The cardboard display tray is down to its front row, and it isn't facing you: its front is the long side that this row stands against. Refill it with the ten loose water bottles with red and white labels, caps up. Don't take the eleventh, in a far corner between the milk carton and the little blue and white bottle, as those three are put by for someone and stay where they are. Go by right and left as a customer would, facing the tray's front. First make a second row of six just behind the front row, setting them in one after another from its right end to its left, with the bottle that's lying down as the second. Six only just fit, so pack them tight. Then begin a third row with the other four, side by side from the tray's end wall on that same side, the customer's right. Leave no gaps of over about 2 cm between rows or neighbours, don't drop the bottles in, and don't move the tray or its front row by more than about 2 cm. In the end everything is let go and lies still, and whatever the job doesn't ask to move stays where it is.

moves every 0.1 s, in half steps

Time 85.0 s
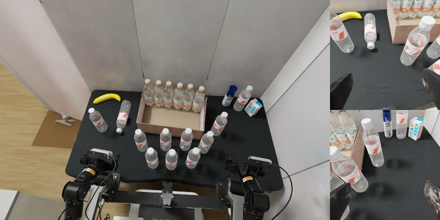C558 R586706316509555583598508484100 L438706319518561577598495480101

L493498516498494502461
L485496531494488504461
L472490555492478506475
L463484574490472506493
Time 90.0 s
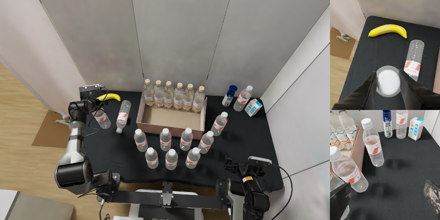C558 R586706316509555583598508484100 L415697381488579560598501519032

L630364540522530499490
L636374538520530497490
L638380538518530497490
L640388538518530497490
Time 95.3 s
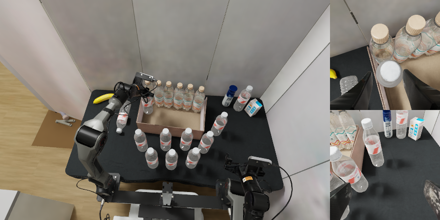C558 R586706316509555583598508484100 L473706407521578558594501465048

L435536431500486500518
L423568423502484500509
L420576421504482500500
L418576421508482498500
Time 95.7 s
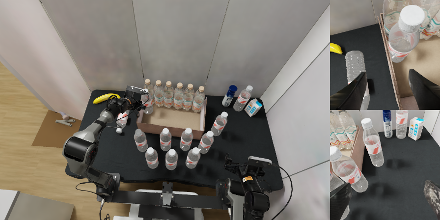C558 R586706316509555583598508484100 L460717392514580558596502473061

L419574423510484498500
L419576423510484498500
L421576423510486498500
L425574425508488498500
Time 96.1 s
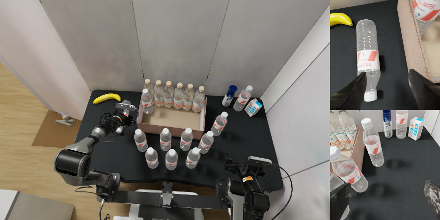C558 R586706316509555583598508484100 L445732377509579561598503482061

L429570429508490500500
L439560437506492500500
L450554444506494500500
L462546458506498500500
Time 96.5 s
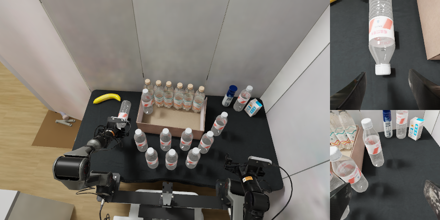C558 R586706316509555583598508484100 L434743365505578562599503488061

L471540467506498500500
L483530485
L492524496
L496512504
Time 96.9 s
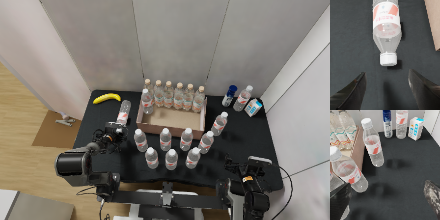C558 R586706316509555583598508484100 L432748362505577564599504488061

L498506502
hold
hold
hold
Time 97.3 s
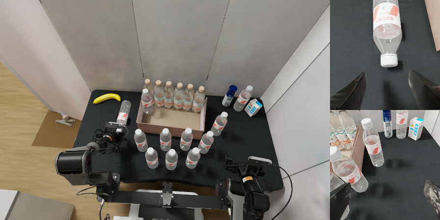C558 R586706316509555583598508484100 L431748363505576564599504488061

hold
hold
hold
hold
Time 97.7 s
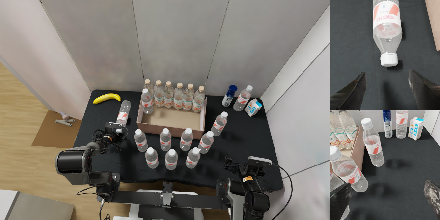C558 R586706316509555583598508484100 L431748363505576564599503488061

hold
L502508510496500502495
L505518522492498502495
L506530536486498503495
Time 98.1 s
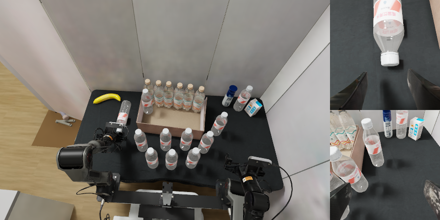C558 R586706316509555583598508484100 L431751364504579562599503490057

L508536546482500503495
L508538542484500503495
L509536534490502502495
L507526524494502502500
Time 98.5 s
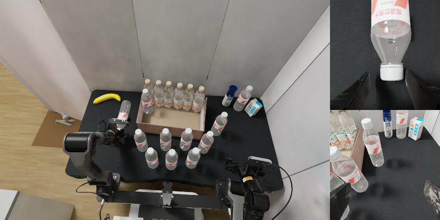C558 R586706316509555583598508484100 L432758369502584555600503491051

L507516520
L507504518502504500495
L507498516504504500495
L507494514504504500495
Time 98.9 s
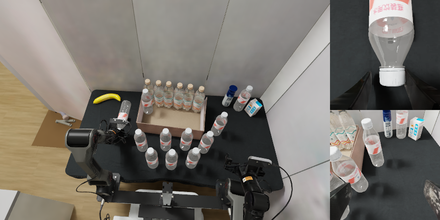C558 R586706316509555583598508484100 L432760370502584554600503491046

L507492512504502500495
L507492512504502500495
L506494510502502500495
L504494510502502500495
